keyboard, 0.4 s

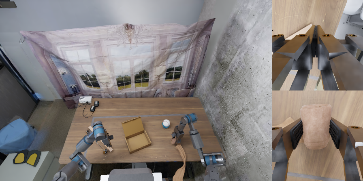R 370 1237 535, 1 100 -1, -25 1 97, 40. L -198 1135 449, 10 99 3, 31 0 -95, 0. Camera 1304, 1 72 69, 100 -1 0

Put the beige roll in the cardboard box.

R> a108 r31 w11 x40
